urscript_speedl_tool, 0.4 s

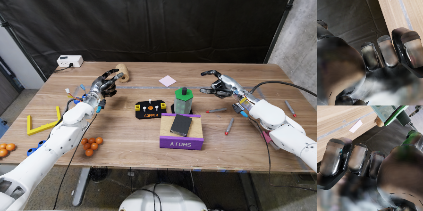R 189 473 564, -94 26 20, -19 5 -98, 85, tips -34 -114 242, -33 -220 241, -3 -138 146, 20 -138 142, 36 -148 131. L -180 463 628, 88 -16 45, -35 42 84, 96, tips -41 116 231, -44 226 230, -6 148 137, 11 154 130, 27 162 117. Camera 631, -1 73 68, 100 1 0

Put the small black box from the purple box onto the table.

speedl(in_tool([-0.018, 0.068, 0.022, -0.32, 0.46, -0.44]), a=5) # right
rq_move(28) # right
set_thumb([0.000, 0.000, 0.000]) # right
set_index([0.000, 0.000, 0.000]) # right
set_middle([0.000, 0.000, 0.000]) # right
set_ring([0.000, 0.000, 0.000]) # right
set_little([0.000, 0.000, 0.000]) # right
speedl(in_tool([0.000, 0.000, 0.000, 0.00, 0.00, 0.00]), a=5) # left
rq_move(0) # left
set_thumb([0.000, 0.000, 0.000]) # left
set_index([0.000, 0.000, 0.000]) # left
set_middle([0.000, 0.000, 0.000]) # left
set_ring([0.000, 0.000, 0.000]) # left
set_little([0.000, 0.000, 0.000]) # left
